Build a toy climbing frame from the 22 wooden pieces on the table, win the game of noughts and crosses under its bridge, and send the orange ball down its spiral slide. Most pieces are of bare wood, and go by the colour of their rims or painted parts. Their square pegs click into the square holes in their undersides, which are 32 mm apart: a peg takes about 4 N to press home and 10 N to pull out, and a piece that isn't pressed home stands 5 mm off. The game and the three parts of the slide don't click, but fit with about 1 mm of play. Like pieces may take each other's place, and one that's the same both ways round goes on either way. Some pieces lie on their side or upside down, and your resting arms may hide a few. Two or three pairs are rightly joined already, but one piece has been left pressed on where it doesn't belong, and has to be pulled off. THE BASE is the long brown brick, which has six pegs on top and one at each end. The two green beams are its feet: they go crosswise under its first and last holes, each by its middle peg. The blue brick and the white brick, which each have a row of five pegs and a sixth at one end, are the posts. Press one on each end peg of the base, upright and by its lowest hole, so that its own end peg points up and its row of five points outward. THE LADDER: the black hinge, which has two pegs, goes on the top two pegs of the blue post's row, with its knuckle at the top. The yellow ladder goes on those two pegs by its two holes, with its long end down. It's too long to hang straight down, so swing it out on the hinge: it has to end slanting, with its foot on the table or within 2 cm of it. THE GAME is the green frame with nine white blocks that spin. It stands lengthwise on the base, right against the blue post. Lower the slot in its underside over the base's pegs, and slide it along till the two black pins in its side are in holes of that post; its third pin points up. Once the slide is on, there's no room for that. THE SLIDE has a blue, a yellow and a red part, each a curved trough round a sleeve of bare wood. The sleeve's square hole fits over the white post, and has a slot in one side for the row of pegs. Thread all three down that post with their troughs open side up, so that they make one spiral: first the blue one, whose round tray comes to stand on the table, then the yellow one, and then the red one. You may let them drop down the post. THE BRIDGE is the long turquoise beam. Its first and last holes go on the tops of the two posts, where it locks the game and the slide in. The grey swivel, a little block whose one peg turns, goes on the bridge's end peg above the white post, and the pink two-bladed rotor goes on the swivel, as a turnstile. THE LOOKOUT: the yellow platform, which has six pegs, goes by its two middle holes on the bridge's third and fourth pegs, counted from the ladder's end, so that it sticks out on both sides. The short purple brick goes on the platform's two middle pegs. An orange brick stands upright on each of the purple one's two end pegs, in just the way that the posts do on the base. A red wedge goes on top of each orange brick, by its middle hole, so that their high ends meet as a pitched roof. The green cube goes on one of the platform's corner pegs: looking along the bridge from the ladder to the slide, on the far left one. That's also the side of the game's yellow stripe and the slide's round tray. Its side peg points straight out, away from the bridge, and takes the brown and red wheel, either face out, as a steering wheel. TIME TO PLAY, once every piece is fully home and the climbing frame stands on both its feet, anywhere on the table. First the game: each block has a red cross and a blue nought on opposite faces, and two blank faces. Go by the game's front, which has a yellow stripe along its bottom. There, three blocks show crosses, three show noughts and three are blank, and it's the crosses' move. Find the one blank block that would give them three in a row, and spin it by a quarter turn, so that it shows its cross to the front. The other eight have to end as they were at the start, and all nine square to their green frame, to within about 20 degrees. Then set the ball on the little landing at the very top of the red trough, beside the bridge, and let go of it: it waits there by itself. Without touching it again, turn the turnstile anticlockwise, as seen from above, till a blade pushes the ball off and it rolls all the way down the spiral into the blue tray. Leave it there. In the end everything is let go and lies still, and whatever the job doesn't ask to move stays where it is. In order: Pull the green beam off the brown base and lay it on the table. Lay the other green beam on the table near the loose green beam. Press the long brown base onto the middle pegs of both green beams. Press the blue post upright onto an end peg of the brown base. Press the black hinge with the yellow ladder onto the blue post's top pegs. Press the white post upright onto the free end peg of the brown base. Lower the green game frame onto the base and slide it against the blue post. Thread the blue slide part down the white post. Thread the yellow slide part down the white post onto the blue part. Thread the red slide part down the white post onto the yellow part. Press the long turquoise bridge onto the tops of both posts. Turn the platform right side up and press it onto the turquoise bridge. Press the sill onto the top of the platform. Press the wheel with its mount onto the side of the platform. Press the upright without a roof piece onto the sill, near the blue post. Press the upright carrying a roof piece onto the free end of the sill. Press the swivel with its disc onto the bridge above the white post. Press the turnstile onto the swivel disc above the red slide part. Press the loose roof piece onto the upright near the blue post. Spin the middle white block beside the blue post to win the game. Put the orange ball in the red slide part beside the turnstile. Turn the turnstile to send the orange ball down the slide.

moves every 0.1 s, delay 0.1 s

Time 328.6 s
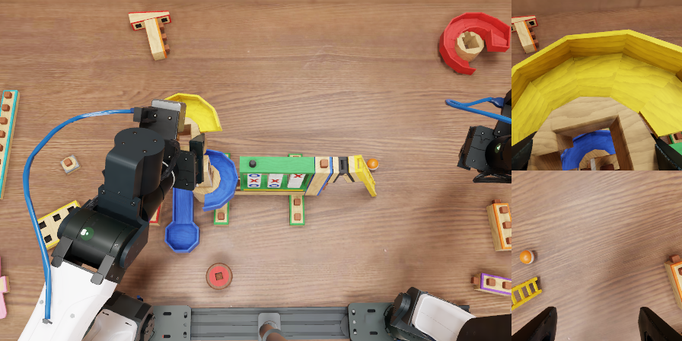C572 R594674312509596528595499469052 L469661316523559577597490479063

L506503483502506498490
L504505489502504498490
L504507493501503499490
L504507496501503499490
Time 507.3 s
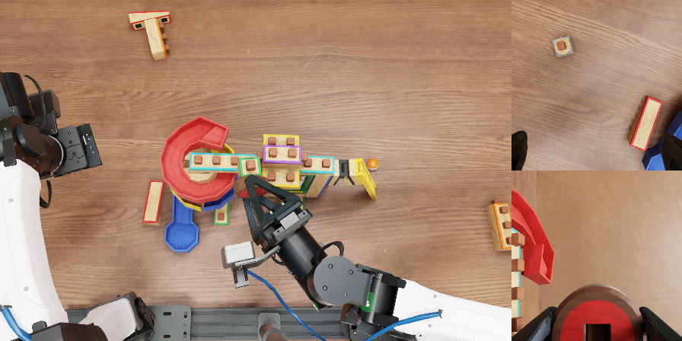C572 R495654294442500582510401506051 L418674311492595529595499531083

R525517504506511492490
R523515504505510492490
R516514503503507494490
R511512502502505496490
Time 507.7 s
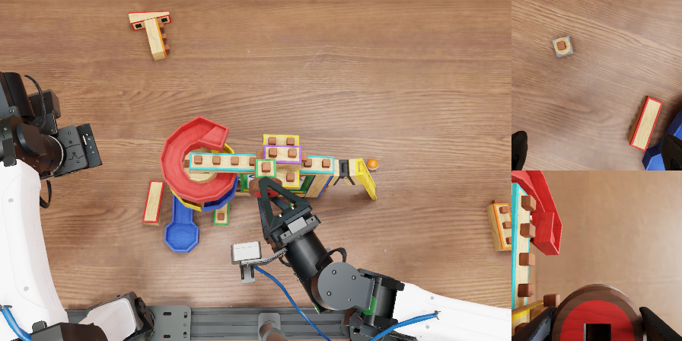C572 R500658295450500587503400501051 L418674311492595529595499531083

R508512501502503498490
R507513500501502498490
R506513500501502497490
R506512500
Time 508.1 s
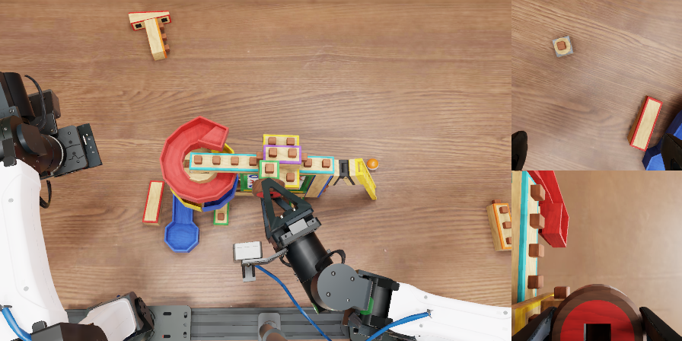C572 R501661295452499588502400501051 L418674311492595529595499531083

R506511500
R506509500
R506505500
R506503500
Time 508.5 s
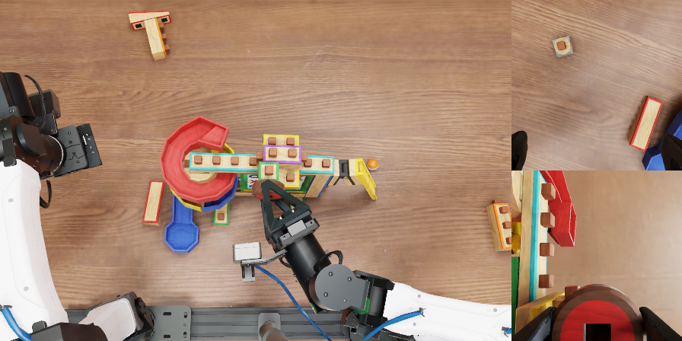C572 R501664295452500588501400501051 L418674311492595529595499531083

R506503500
R506503500
R505502500
R503499500
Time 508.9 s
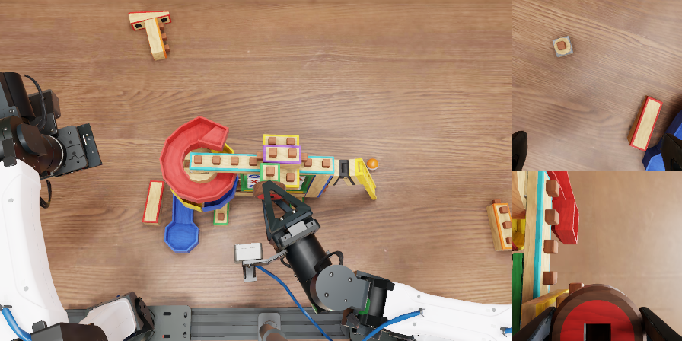C572 R502665295453500588500400500051 L418674311492595529595499531083

R502498500
R502497500
hold
hold
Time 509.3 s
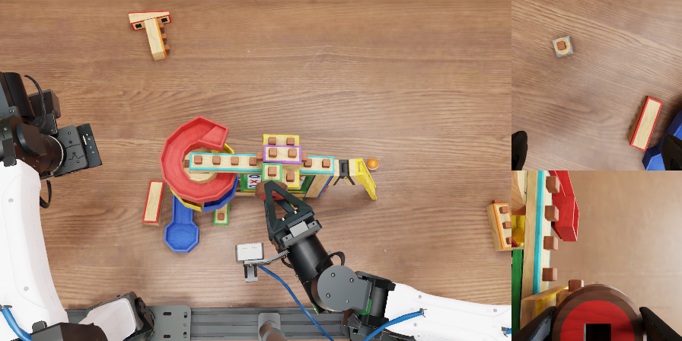C572 R503664295453500588500400499051 L418674311492595529595499531083

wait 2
R500503502
R501506504
R501507506499499500490
R500509506
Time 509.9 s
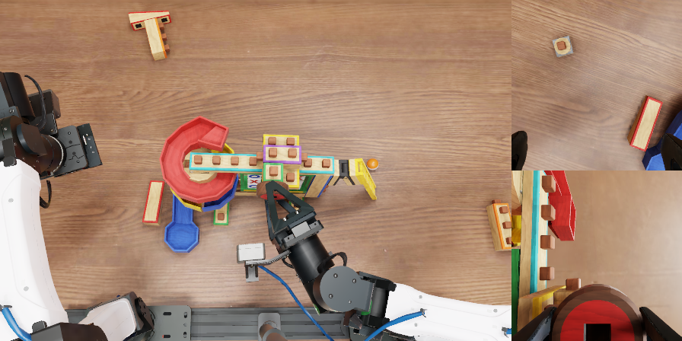C572 R503664296454499589501400499051 L418674311492595529595499531083

R498507504
R497505502
R497504502
R498503501
